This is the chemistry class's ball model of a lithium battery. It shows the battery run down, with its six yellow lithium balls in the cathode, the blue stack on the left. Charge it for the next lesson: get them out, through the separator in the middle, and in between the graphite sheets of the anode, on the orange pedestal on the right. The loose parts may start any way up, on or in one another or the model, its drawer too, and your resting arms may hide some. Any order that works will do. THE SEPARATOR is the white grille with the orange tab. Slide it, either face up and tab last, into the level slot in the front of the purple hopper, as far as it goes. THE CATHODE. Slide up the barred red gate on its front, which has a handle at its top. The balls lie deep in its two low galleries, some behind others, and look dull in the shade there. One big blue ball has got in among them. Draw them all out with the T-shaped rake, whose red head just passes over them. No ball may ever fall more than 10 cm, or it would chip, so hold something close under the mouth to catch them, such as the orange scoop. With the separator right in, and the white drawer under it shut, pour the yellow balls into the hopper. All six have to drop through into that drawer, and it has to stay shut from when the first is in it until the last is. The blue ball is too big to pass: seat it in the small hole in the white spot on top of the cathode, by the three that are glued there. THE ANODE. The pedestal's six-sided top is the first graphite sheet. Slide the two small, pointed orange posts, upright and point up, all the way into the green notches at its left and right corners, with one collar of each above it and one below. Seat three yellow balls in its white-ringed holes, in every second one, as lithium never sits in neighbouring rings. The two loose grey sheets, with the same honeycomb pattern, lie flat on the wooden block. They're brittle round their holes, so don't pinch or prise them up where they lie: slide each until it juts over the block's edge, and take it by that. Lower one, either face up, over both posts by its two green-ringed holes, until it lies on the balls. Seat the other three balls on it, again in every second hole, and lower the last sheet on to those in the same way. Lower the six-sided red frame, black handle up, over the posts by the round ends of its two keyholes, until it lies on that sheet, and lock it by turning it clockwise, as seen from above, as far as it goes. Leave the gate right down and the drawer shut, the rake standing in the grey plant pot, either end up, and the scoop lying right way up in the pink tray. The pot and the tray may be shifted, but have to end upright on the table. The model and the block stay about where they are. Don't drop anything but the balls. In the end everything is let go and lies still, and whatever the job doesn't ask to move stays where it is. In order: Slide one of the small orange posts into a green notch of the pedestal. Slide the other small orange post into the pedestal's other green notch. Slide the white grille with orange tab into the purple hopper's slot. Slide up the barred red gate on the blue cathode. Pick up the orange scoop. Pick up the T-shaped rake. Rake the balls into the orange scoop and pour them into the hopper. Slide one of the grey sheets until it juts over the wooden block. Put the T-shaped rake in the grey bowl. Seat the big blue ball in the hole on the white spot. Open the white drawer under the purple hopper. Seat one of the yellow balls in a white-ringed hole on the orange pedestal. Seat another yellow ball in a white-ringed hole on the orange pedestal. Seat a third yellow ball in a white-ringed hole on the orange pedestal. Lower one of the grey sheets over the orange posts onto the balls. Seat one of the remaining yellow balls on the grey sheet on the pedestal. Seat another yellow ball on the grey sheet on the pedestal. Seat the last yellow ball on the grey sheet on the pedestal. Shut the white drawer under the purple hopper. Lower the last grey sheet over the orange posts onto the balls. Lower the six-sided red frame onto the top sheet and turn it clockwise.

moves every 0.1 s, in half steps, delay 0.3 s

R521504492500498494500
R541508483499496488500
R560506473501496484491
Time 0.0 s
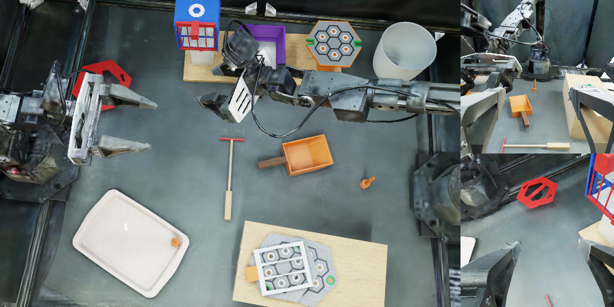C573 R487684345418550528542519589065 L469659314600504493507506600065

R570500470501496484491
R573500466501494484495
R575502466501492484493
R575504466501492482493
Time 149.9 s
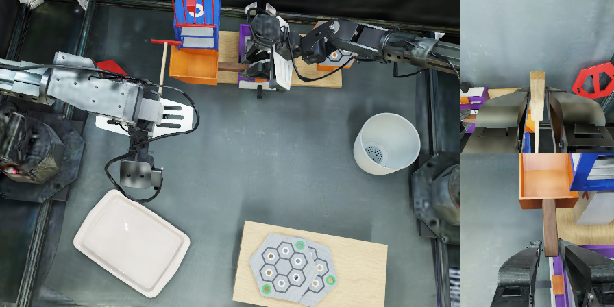C573 R506700362423563501502501600015 L468677323500597526600502494013

hold
hold
hold
hold
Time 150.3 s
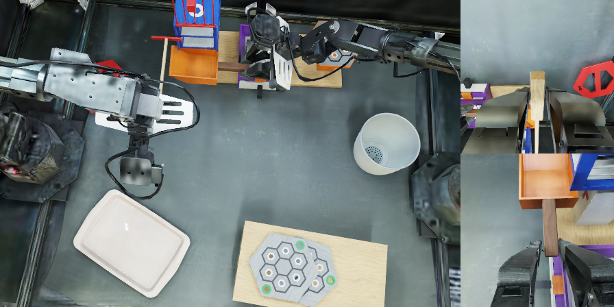C573 R506700362423563501502501600015 L468675324501597526600501495013

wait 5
L516500499
L532502501
L546504500502498500490
L548506502
L538504499
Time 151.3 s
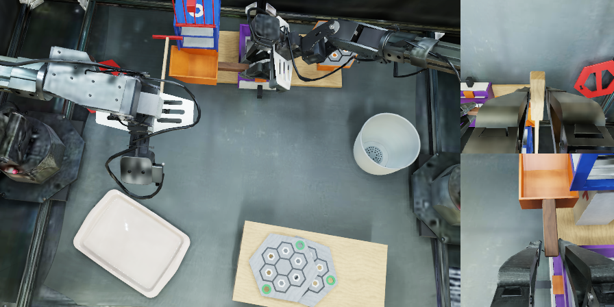C573 R506700362423563501502501600015 L470674324502597526600500495013

L532504499
L528504500
L526506500502500502490
L522504500
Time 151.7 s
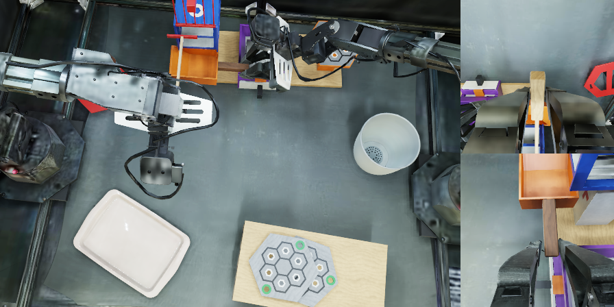C573 R506700362423563501502501600015 L477674324502596527600499496013

L518506501
L514504505
L513504509
L511506513
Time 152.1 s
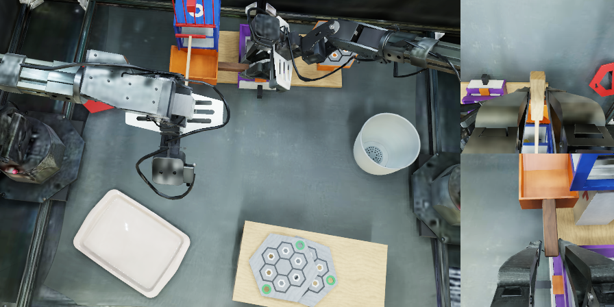C573 R506700362423563501502501600015 L481674324502596527600499496013

L507506509
L504504506
L502506500
L502506500
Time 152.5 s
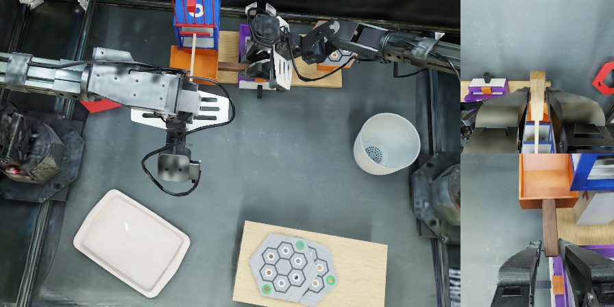C573 R506700362423563501502501600015 L482674326501596527600500496013

L502506498
L502506500
L502504500
L500504500
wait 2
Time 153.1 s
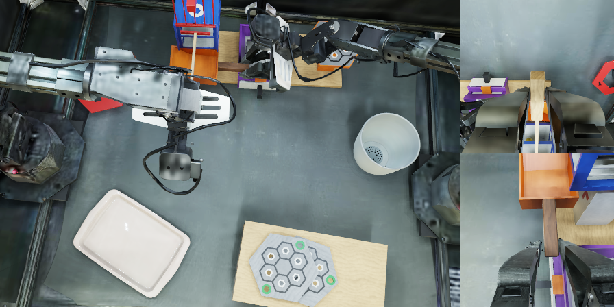C573 R506700362423563501502501600015 L482675326501596528600500496013

hold
L500500502
L500500504
L501500518
L502498530
L501498538
L501496540
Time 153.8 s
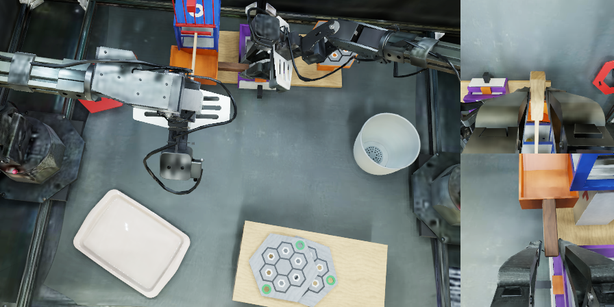C573 R506700362423563501502501600015 L483675327501596528600500496013

L501496538
L501496536
L502496524
L501496510
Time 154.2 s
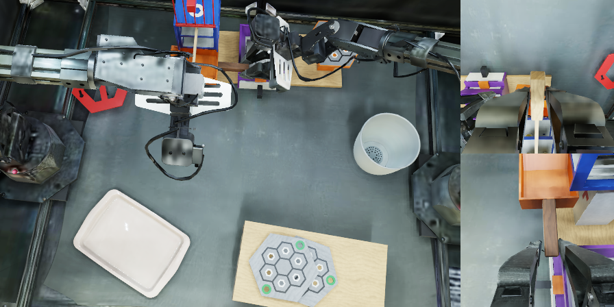C573 R506700362423563501502501600015 L483675333500596527600501496013

hold
hold
L502496500
hold
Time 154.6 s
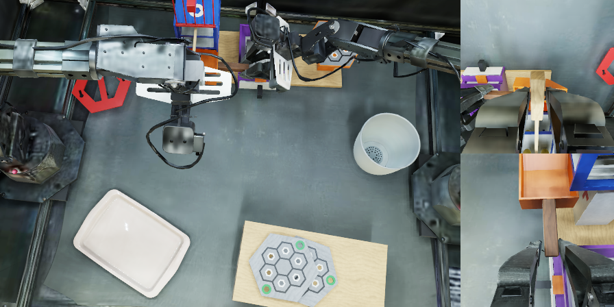C573 R506700362423563501502501600015 L483675336500596527600501496013

L501496514
L500494526
L499492540
L502492544
L502494546
L504498548
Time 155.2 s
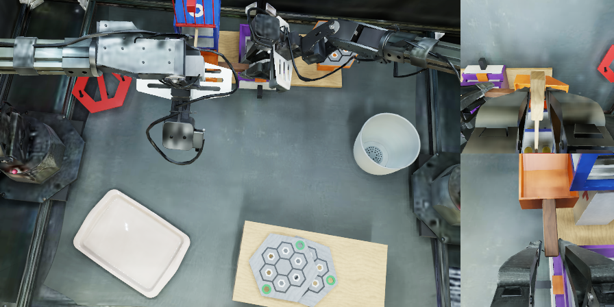C573 R506700362423563501502501600015 L483674339501596527600501495013

L502502552
L502502552
L500502550
L502502548
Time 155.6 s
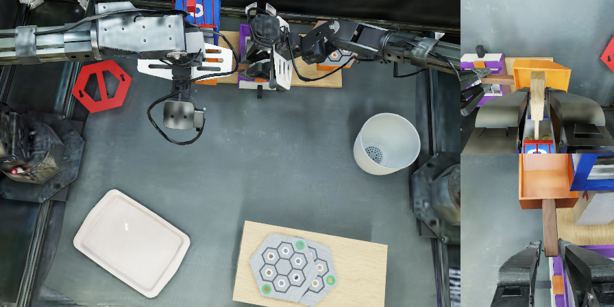C573 R506700362423563501502501600015 L483673347501596528600500495013

L500502530
L503500512
L502514500
L502524500
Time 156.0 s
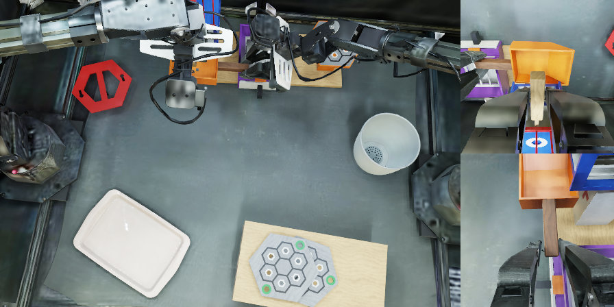C573 R506700362423563501502501600015 L484673356501596528600500496013

L500534498
L494542499
L496532496
L494520499
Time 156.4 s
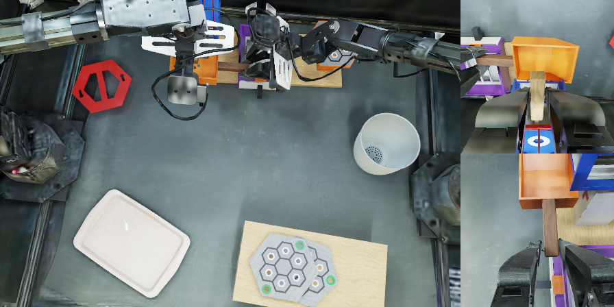C573 R506700362423563501502501600015 L485675357502596528600499496013

L494516497
L494512499
L494512497
L494512497
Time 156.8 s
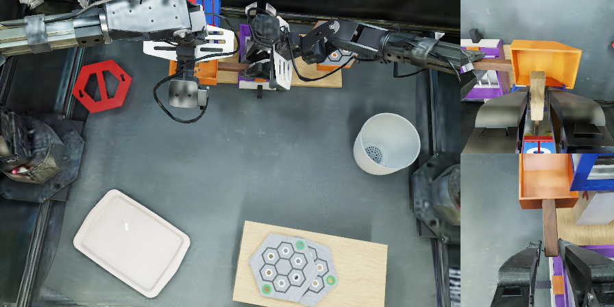C573 R506700362423563501502501600015 L485677357502596528600499496013

L495510482
L496504472
L499502460
L500498454
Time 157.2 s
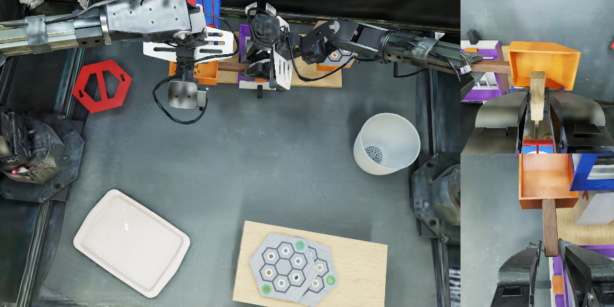C573 R506700362423563501502501600015 L484678357501596528600500496013

L498494454
L494494454
L494492454
L494490454
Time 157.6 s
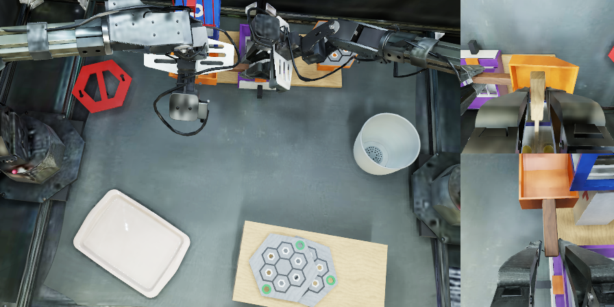C573 R506700362423563501502501600015 L484680350500596527600501496013

L494490454
L494490456
L494490454
L496490456
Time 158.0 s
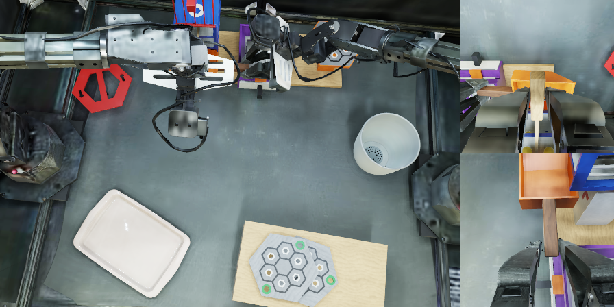C573 R506700362423563501502501600015 L484680343500596527600501496013

L494492456
L495490458
L494490470
L494490476
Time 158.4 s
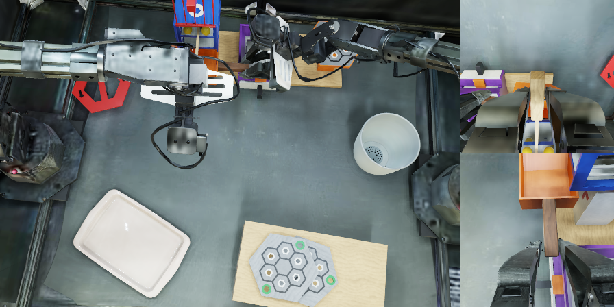C573 R506700362423563501502501600015 L484680336500596527600501496013

L496490474
L496490474
L496492480
L497490482
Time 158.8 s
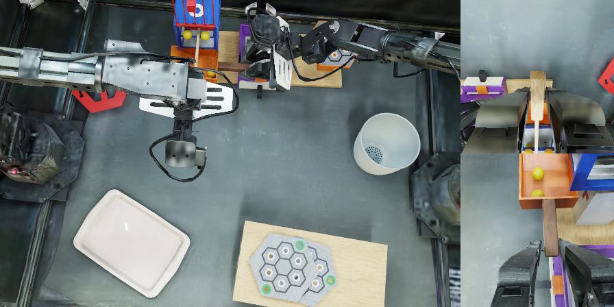C573 R506700362423563501502501600015 L483680332500596527600501496013

L497490482
L496492480
L496492478
L499490482
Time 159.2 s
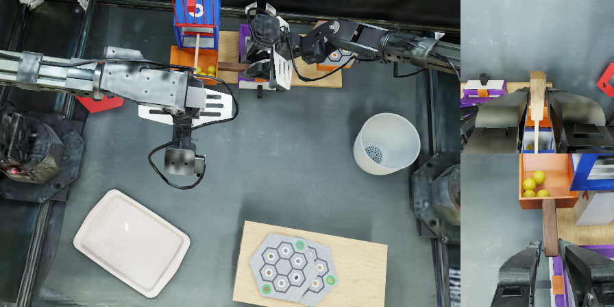C573 R506700362423563501502501600015 L483680329500596527600501496013

L497490488
L498492494
L500490496
L500492496
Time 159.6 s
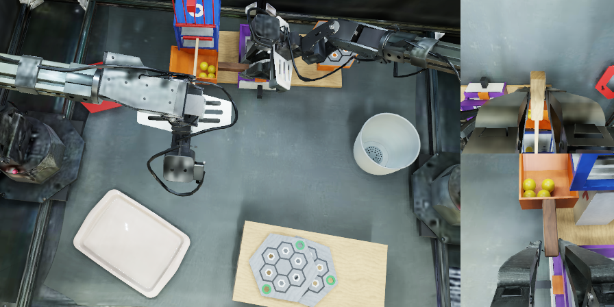C573 R506700362423563501502501600015 L483680326500596527600501496013

L500490496
L500492496
L500492498
L500494498
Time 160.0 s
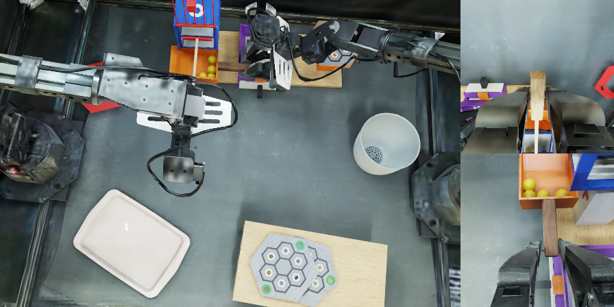C573 R506700362423563501502501600015 L483680326500596527600501496013

L502496498
hold
hold
hold
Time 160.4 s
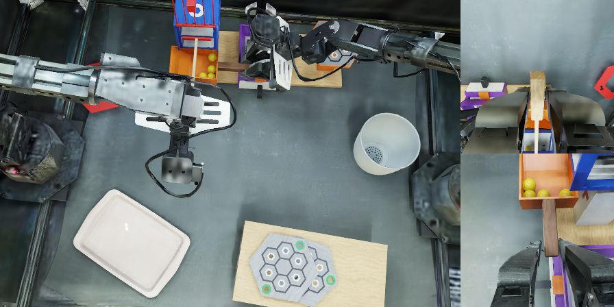C573 R506700362423563501502501600015 L483679326501596527600501496013

L502512498
L501526494
L500536494
L496544496
L495538508
L496530518
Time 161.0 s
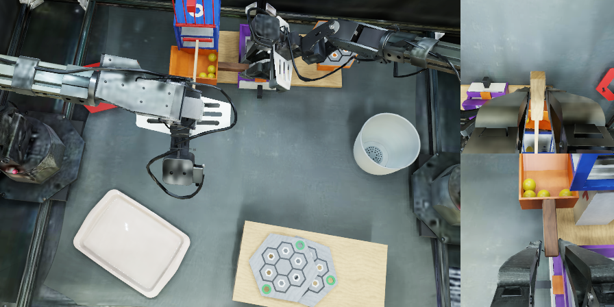C573 R506700362423563501502501600015 L483681325502596527600499496013

L495522516
L495518512
L495516510
L493516509
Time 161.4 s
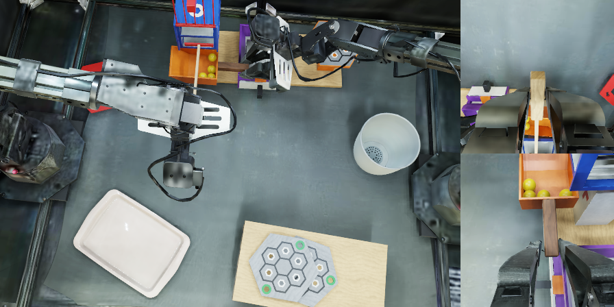C573 R506700362423563501502501600015 L483683325503596527600498496013

L493518511502500506490
L493518511502498506490
L497514518
L498506530
L499502538
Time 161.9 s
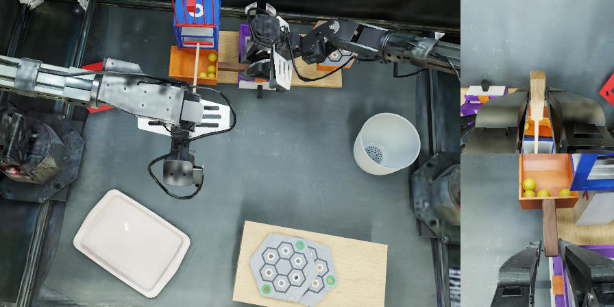C573 R506700362423563501502501600015 L483684326502596528600499496013

L499500538
L501500536
L501500536
L500500524
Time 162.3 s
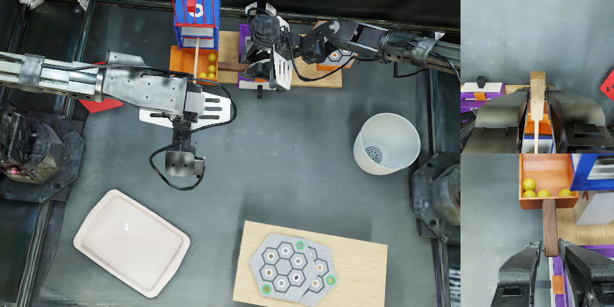C573 R506700362423563501502501600015 L483685331501596528600500496013

L501498512
hold
hold
hold
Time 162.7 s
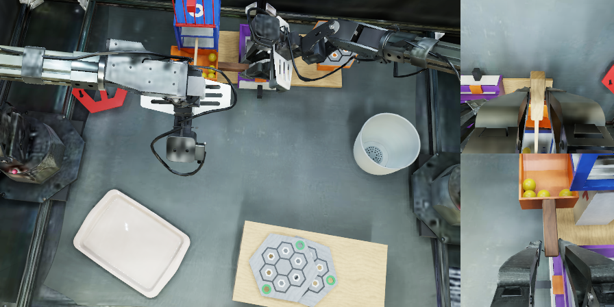C573 R506700362423563501502501600015 L483685337501596528600500497013

hold
L501496512
L502494526
L501494540
L504490546
L506492548
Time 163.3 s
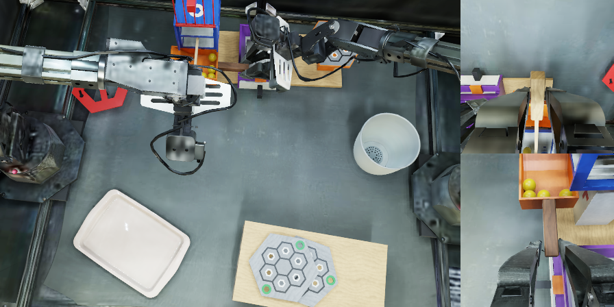C573 R506700362423563501502501600015 L483685337500596528600501496013

L506498550
L506498552
L506498554
L506496550
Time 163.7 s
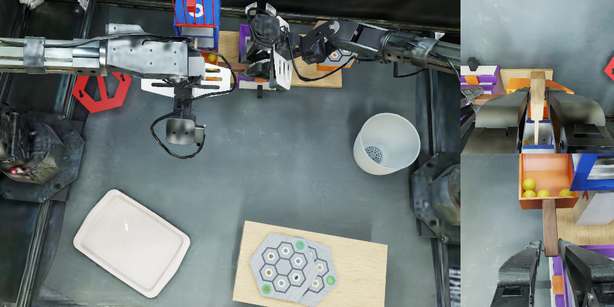C573 R506700362423563501502501600015 L483684346500596528600501496013

L508496549
L507498532
L505496514
L504508502
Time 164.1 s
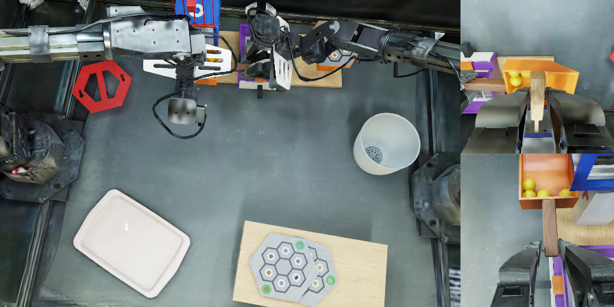C573 R506700362423563501502501600015 L483684354500596529600501496013

L506520500
L504530498
L500536498
L498526498
